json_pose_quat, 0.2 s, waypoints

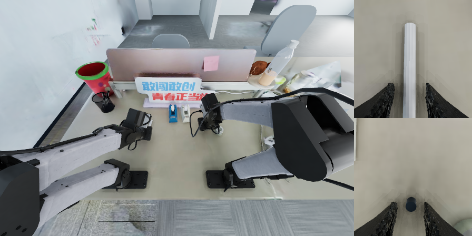R 265 -158 15, 27 4 -96, 14 -99 0, 36. L 234 167 21, 52 -8 -85, -16 -99 0, 41. Camera -61 2 567, 58 0 -81, 0 -100 0
{"right": {"position": [0.265, -0.158, 0.015], "rotation": [0.012, -0.988, -0.070, -0.137], "gripper": 0.036}, "left": {"position": [0.234, 0.167, 0.021], "rotation": [0.019, 0.959, -0.076, 0.273], "gripper": 0.041}}

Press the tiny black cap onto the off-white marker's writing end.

{"right": {"position": [0.269, -0.159, 0.017], "rotation": [0.010, -0.986, -0.066, -0.150], "gripper": 0.035}, "left": {"position": [0.230, 0.169, 0.016], "rotation": [0.015, 0.961, -0.072, 0.266], "gripper": 0.040}}
